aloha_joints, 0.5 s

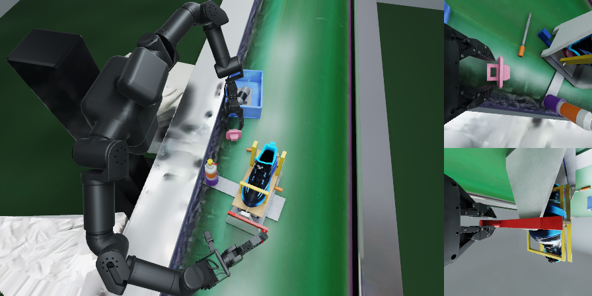R joints -17 -51 30 -67 55 -39 -33, 530 -250 174, 72 69 0, -1 0 100, 20. L joints 69 106 17 -109 44 3 -17, 296 301 15, 15 -47 -87, -95 -31 1, 68. Camera 441 -513 1197, -13 50 -86, 97 24 -1
[1.197, 1.843, 0.295, -1.901, 0.760, 0.047, -0.300, 0.63, -0.289, -0.883, 0.519, -1.175, 0.959, -0.676, -0.574, 0.19]

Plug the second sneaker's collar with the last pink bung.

[1.249, 1.875, 0.318, -1.882, 0.781, 0.028, -0.261, 0.25, -0.289, -0.883, 0.519, -1.175, 0.959, -0.676, -0.574, 0.00]
